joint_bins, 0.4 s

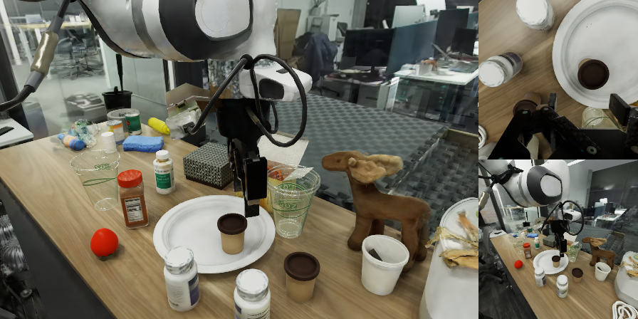R joints -7 23 3 -112 -5 134 32, 615 -48 113, -1 -3 -100, 55 83 -2, 68. Camera 304 -337 392, 65 62 -44, 69 -72 -1

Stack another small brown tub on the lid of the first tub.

109 137 123 136 130 130 92 211
